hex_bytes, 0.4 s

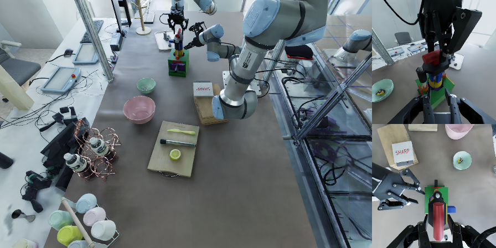R -46 696 1280, 0 100 0, -99 0 15, 54. L 17 763 1226, -55 64 53, 69 -1 72, 42. Camera 1000, 1 81 59, 100 -1 0

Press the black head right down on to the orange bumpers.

8038077FB7FB808800FFD800800800800800800858
